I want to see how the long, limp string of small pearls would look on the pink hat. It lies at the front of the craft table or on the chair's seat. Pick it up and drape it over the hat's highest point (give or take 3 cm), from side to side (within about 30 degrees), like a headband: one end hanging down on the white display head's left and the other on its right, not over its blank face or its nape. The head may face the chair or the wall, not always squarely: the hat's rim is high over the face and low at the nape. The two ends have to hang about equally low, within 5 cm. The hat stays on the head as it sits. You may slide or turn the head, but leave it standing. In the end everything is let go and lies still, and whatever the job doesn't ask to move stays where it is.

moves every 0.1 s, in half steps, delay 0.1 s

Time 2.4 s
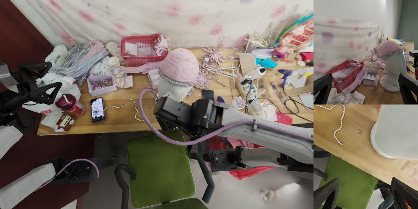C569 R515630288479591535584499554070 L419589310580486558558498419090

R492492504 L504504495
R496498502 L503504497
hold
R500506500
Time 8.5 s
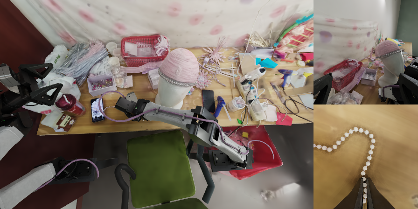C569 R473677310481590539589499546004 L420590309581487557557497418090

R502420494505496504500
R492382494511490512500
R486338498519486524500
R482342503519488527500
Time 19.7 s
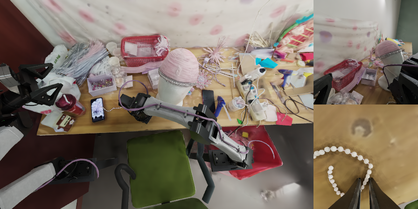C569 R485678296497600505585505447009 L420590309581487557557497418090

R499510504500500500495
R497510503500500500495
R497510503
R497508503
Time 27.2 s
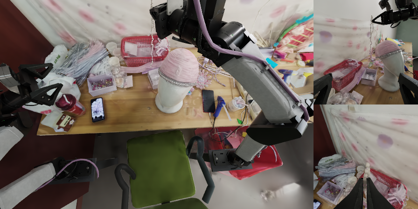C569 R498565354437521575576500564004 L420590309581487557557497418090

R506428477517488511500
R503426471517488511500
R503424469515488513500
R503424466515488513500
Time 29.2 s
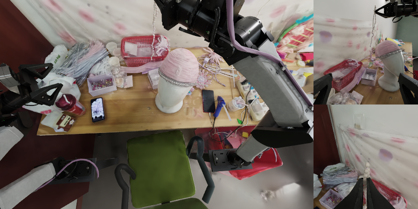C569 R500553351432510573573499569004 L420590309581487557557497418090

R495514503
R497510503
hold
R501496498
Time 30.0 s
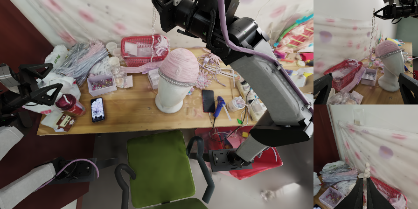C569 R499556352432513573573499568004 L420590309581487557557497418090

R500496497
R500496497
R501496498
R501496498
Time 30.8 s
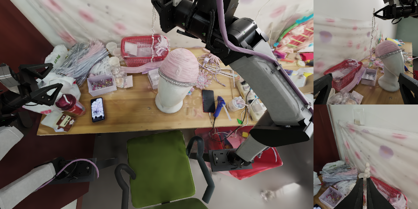C569 R499556352432513573573499568004 L420590309581487557557497418090

R503492500
R503492500
R503492500
R501494498
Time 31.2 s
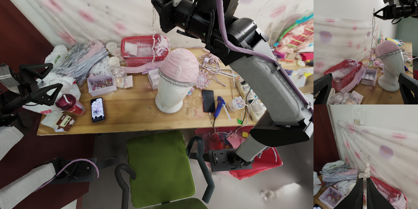C569 R499556352432513573573499568004 L420590309581487557557497418090

R501494498
R503494500
R501494498
R501496498
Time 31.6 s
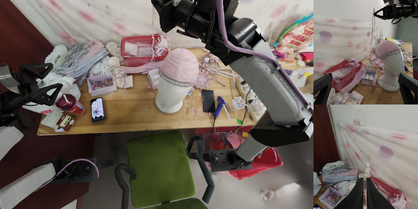C569 R499556352432513573573499568004 L420590309581487557557497418090

R501496498
R501496498
R501496498
R501496498
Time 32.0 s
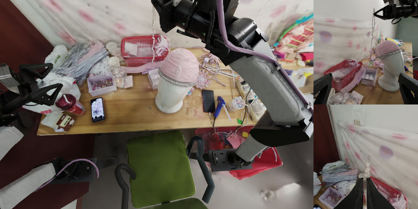C569 R499556352432513573573499568004 L420590309581487557557497418090

R501496498
R501496498
R501496498
R501496498
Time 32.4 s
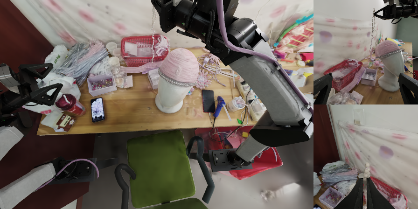C569 R499556352432513573573499568004 L420590309581487557557497418090

R501496498
R501496498
R501496498
R501496498
R501496498
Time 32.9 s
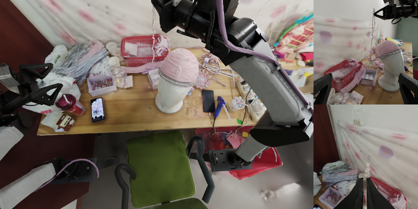C569 R499556352432513573573499568004 L420590309581487557557497418090

R501496498
R501496498
R501496498
hold
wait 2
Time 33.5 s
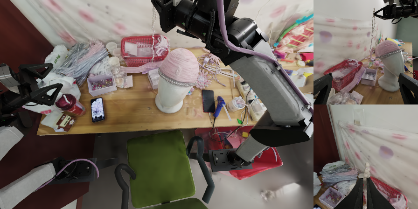C569 R499556352432512573573499568004 L420590309581487557557497418090

hold
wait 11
R512512495495500496500
R525522489492500494500
R538536480485502487500
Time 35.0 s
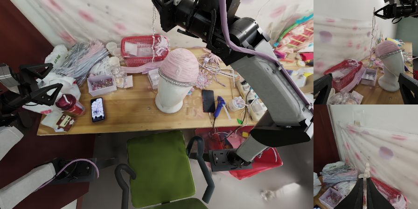C569 R500555351432512573573499568004 L420590309581487557557497418090

R543552476478502479500
R555564478472504474500
R563580477466506469500
R571586471461506465500
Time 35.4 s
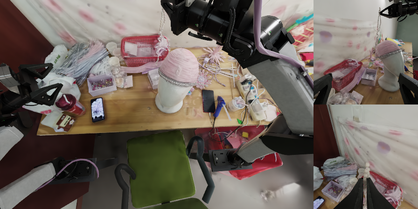C569 R507555346434519573574498567004 L420590309581487557557497418090

R576586465458506463500
R557574472465506471500
R562564469468506473500
R568560463469506474500
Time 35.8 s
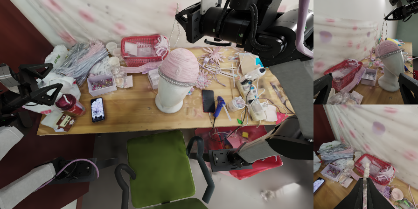C569 R517561341440538571576498565004 L420590309581487557557497418090

R565550466472506477500
R570550462471506478500
R573554459471508478500
R562556466473506480500
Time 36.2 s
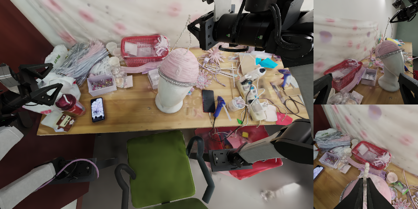C569 R527565336446550568578498563004 L420590309581487557557497418090

R562568463476506482500
R561582465476508482500
R551584473477506484500
R546580479483506489500
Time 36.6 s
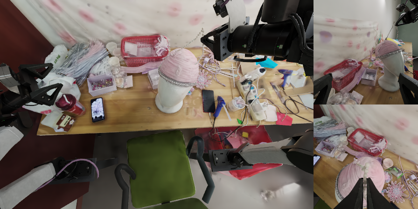C569 R538570329452559565580498560004 L420590309581487557557497418090

R547584482488508493500
R537578487489506494500
R529572493496506499500
R521572499502506501500
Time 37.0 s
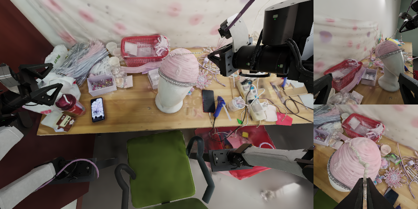C569 R546581324457565563582498557004 L420590309581487557557497418090

R514568502
R509564508503504503500
R506556515505504504500
R505562512
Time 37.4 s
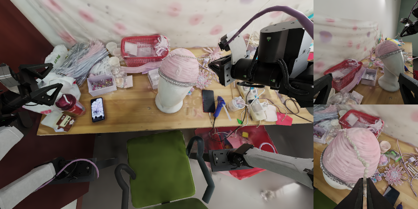C569 R549589322458564564583498556004 L420590309581487557557497418090

R501556514503502503500
R496548515
R496548515503500503500
R494542513
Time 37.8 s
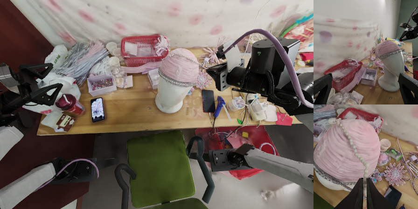C569 R550596322458562566583498555004 L420590309581487557557497418090

R495536512
R497534510
R497534510500500500500
R496540507
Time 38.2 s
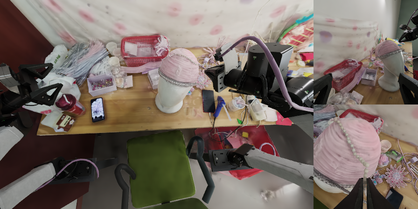C569 R550598323457560567584498555004 L420590309581487557557497418090

R496544507
R496538507
R496532507
R498526506
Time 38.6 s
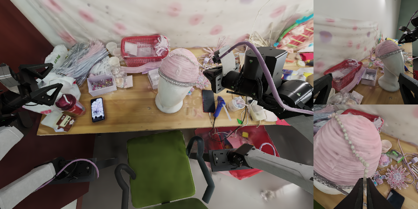C569 R550601323456559568584498555004 L420590309581487557557497418090

R497528503
R500530503
R500530503
R499526502
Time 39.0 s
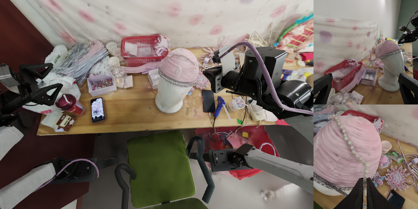C569 R549601323456559568584498555004 L420590309581487557557497418090

R499518502
R499512504
R499510504
R499508504
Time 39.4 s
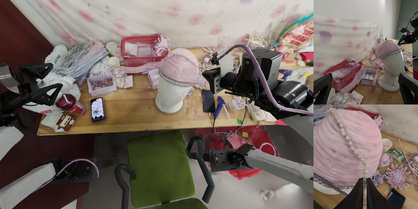C569 R549603323457560567584498555004 L420590309581487557557497418090

R499504502
hold
hold
hold
R500500500502500501526
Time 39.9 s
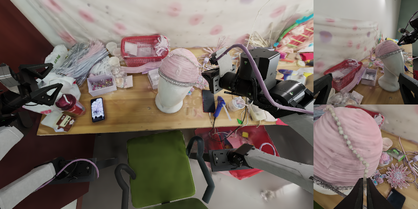C569 R549604324457561567584498555004 L420590309581487557557497418090

R500500500502500501526
R500500500500500500516
hold
hold
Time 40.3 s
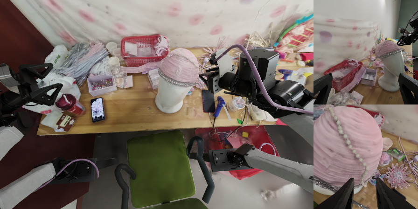C569 R549605324457561567584498555029 L420590309581487557557497418090

hold
R512492486506496505500
R523488475512494510500
R541484456522490518500
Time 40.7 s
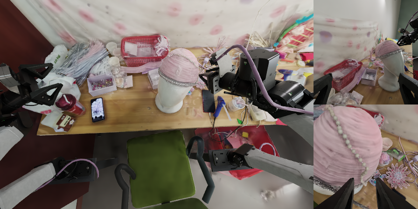C569 R550605323457560567584499555029 L420590309581487557557497418090

R548472446528484523500
R549468442535482527511
R546470442538478526511
R540480442536478525525
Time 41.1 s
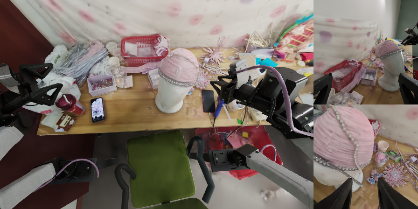C569 R561604315450546573583501556037 L420590309581487557557497418090

R537482443536478525520
R525484451533478520521
R517486454530478517511
R498484467521478509506
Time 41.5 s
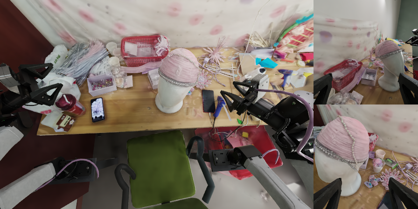C569 R571602308444527578581501558066 L420590309581487557557497418090

R488492480512482505500
R482492487506484502500
R485496490504488501500
R489498494503492500500
